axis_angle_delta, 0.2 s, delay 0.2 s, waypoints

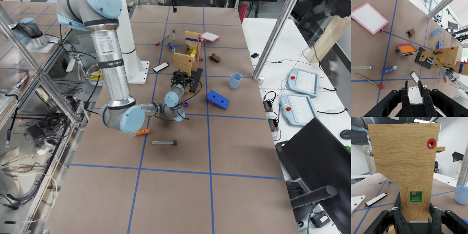R 431 -204 163, 25 93 -25, 97 -26 0, 71. L 328 323 345, 9 -45 -89, 17 -87 46, 33. Camera 414 -1141 1008, -3 58 -82, 100 6 0

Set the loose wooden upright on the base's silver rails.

right position: 0.1 0.6 0.0; rotation: -0.20 -0.65 0.73 0.6; gripper: 3.1
left position: 0.0 0.0 0.0; rotation: -0.16 -0.49 -0.86 0.6; gripper: 3.3
